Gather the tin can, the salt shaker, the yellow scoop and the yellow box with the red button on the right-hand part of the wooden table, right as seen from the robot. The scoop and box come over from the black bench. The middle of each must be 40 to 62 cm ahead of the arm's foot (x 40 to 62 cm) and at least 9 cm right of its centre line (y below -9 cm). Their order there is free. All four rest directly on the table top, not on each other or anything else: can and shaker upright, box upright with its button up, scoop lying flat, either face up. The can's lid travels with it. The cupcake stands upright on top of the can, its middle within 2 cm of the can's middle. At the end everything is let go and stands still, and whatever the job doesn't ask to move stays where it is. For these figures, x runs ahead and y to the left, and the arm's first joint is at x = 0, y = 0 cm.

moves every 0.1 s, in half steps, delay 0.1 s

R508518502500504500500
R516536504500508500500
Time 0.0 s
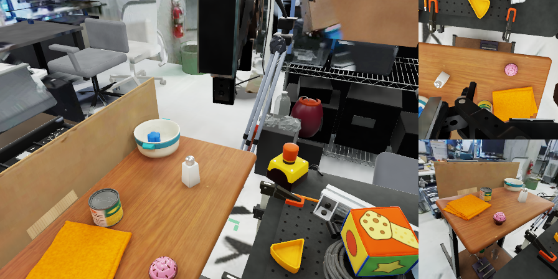C533 R510536330502600501470502405089e627452307

R528562508500514500500
R535580512501518503500
R535576514500518504500
R539578516500520504500
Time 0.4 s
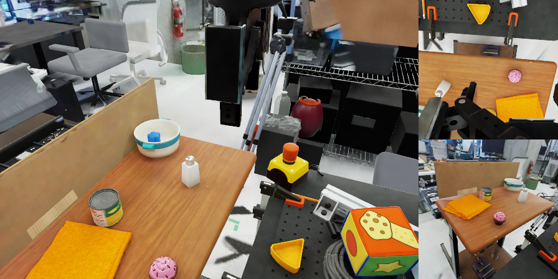C533 R513544330504600501466502406089e627452307

R542578515501522507500
R543580516501524507500
R546584515501524507500
R546586515501524507500
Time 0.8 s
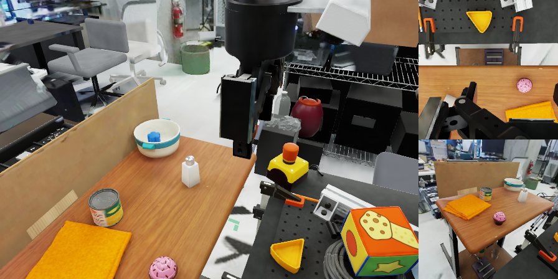C533 R518557332504600501458502409089e628453306

R544584514501524507500
R544584514502524505500
R544586514502524505500
R543584516502524505500
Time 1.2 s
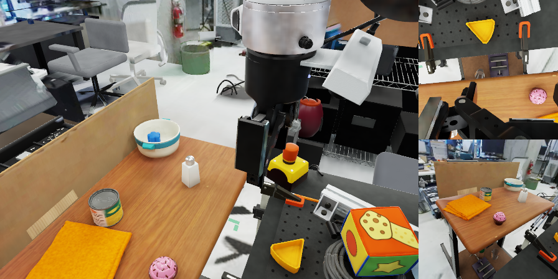C533 R525570334503600500449501414089e628453306

R542588515502524505500
R542590515503524504500
R540590514501524503500
R540592514501524498500
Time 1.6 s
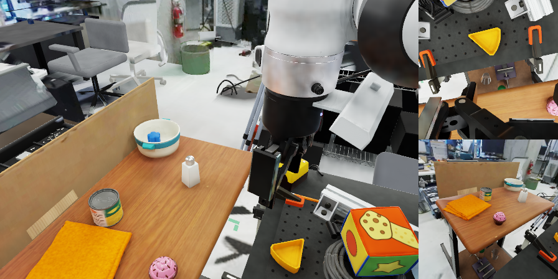C533 R531582336501600500440501420089e626452306

R539592516498524495500
R537592515498522490500
R523568512498516492500
R519562510498516492500
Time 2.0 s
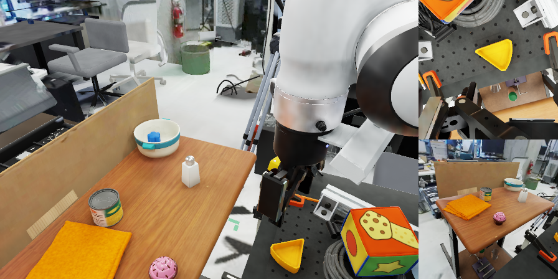C533 R537595338504600499432502426089e618450308

R516556508499514493500
R515552510499514493500
R515548510501512494500
R512542511500510496500
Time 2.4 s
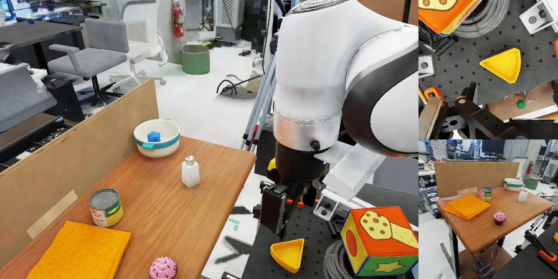C533 R540603338508600497428503431089e607449312

R509534509502508496500
R507528508501506498500
R504524509503506499500
R502522508503506499500
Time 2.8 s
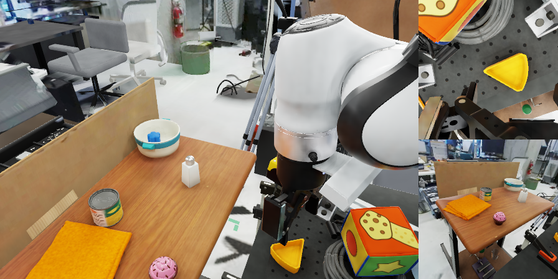C533 R542608339510599495426504433089e600449316

R502522508503506499500
R503522506503506499500
R501516507
R499510506
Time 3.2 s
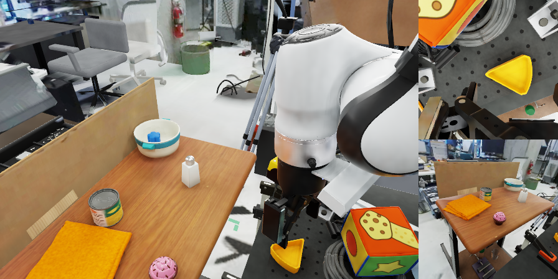C533 R543611339510599495424505435089e597449318

R499504506
R496502507
R494500506
R497500505
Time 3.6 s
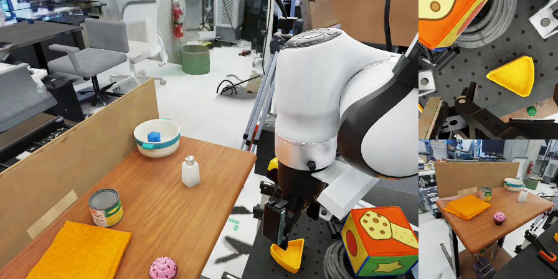C533 R544611339510599496424505436089e595449319

hold
hold
hold
hold
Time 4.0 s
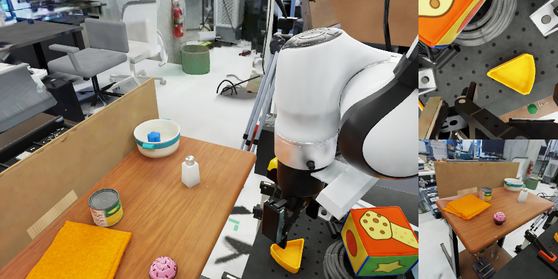C533 R543611340510599496423506436089e595449319

hold
R498520499501498503500
R497538501
R500560500502500505500
R505576496501500507500
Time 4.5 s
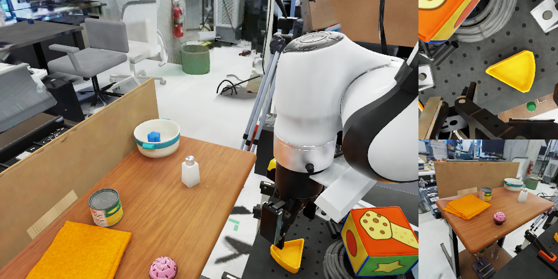C533 R542613341508600499424505435089e592450322

R506576492498502508500
R504574493497504510500e391550594
R502564496498504508500e395550566
R500556500e393550536
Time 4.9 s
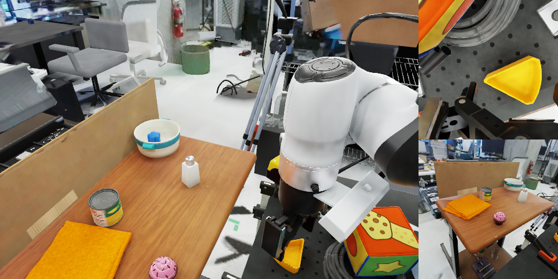C533 R543621340503600499424502435089e581454333

R501542503e414538513
R497530505
R492516507503500499493
R491506509502500501493
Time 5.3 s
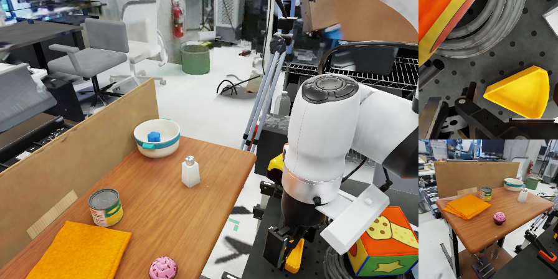C533 R544627339502600498423501436088e571458337

R494500508504500502460
R495498509502500501460
R497498505502500501460e504498502
R496498503503500499460
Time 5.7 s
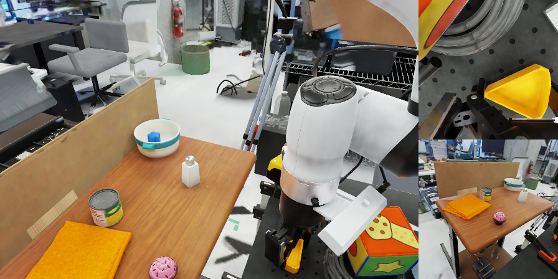C533 R543628340502600499423500436071e569459337

R498498504503500499460
R500498504501500498460
R503486506500500496490
R505470507499500493490
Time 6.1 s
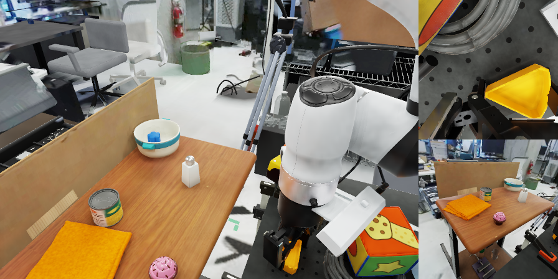C533 R542628339501600499423500436070e570459337

R508444506498498490490
R517418502498496487490
R528408503499494488490e632438362
R535404503499494488490e633444351
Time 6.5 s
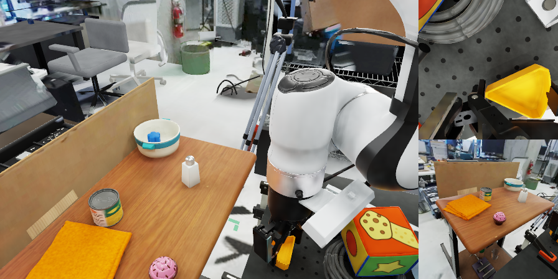C533 R539624340505600496422502438070e577456336

R536420501500494491490e612456369
R534438500501494494490e591470397
R530458502503494499490
R528478506
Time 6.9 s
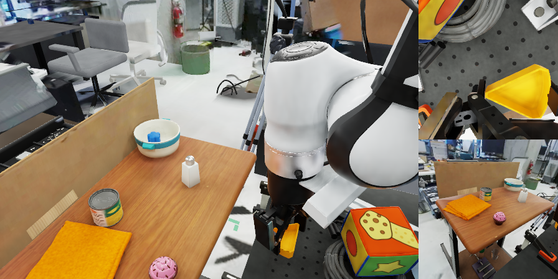C533 R540615339509599495423504437070e587451324

R527490505
R521494502
R517496502
R514494503
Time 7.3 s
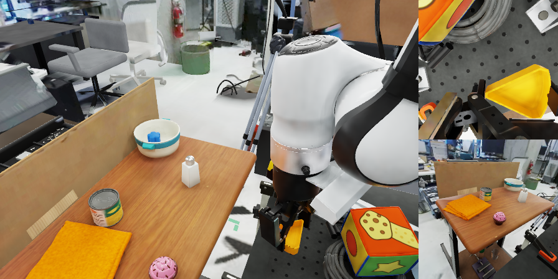C533 R542614340509600496423505436070e591450320

R510494503
R505496503
R502498501
hold
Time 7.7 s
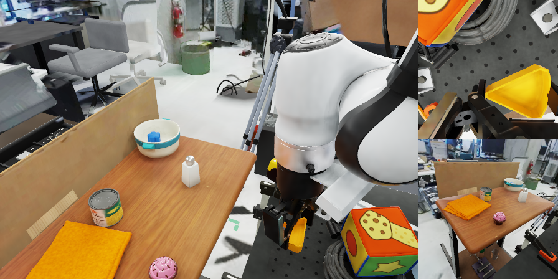C533 R543613340509600497424505435070e592449319

hold
hold
hold
hold
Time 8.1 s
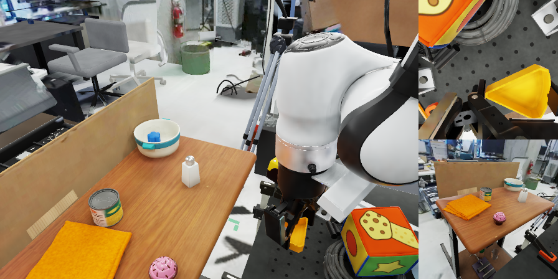C533 R543613340509600497424505435070e593449318

hold
R493488514
R488476527500500504490
R477470556503500511490
R470468579506500514490
R471474584506500514490
R467482591503500511490
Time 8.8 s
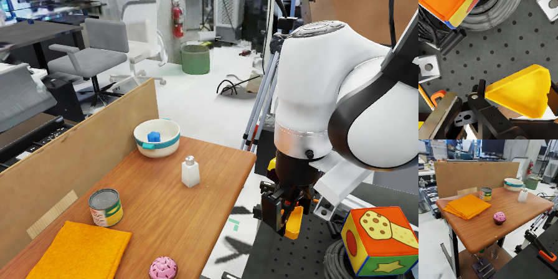C533 R542610347506600498423503436070e595449318

R465490597502498508490
R462496602502498505490
R467504575
R468512574
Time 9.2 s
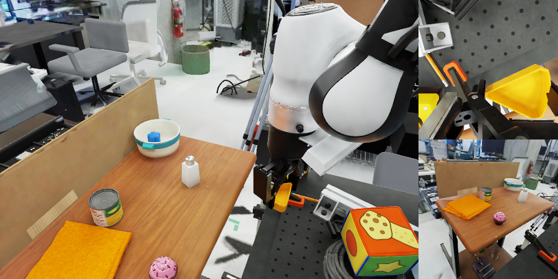C533 R538606360501600500423501436070e595449320

R466516577
R463516591
R471516573
R470520577
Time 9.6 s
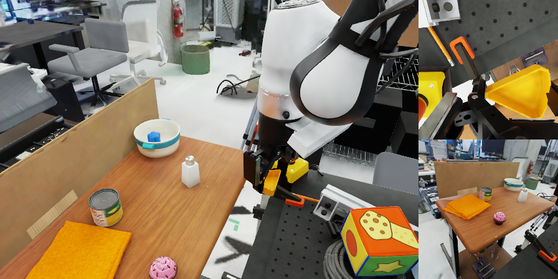C533 R535606370500600501423501436070e592450327

R470522582
R467522593
R474520575
R472526578
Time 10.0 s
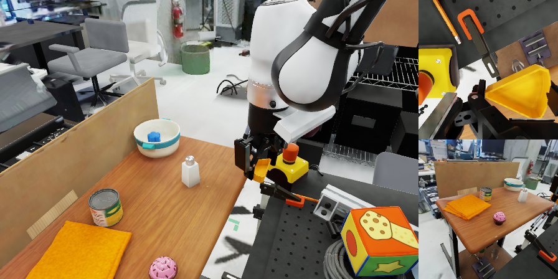C533 R531607381500600500423500436070e588452335

R473528581
R469530592
R476528575
R476534580
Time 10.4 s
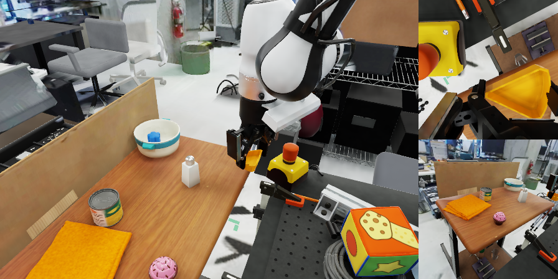C533 R528608391500600500423500436070e585455342

R474538583
R471540593
R476536575
R479546575
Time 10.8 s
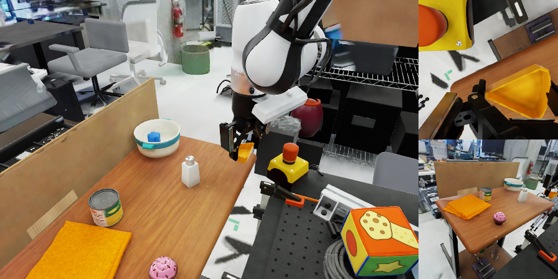C533 R525611402500600500423500437070e582458349

R479550570
R481552569
R486546556
R489550542
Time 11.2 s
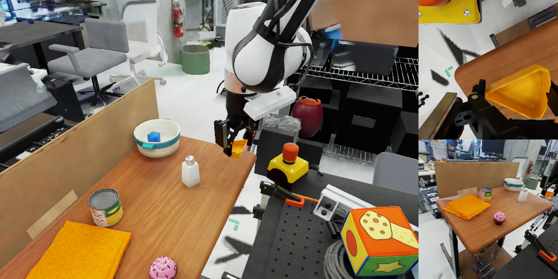C533 R522614411500600499423499437070e579463356

R493552530500496496490
R495552522500496496490
R496550520
R495540518
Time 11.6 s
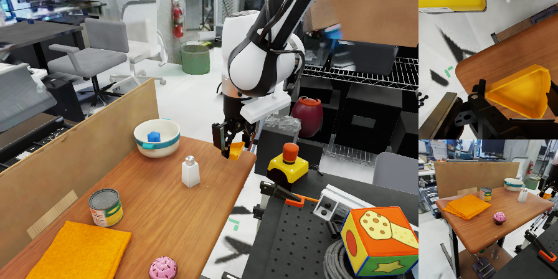C533 R521619414501600498423499436070e576466360

R496536516
R497536514
R495536513
R496536512
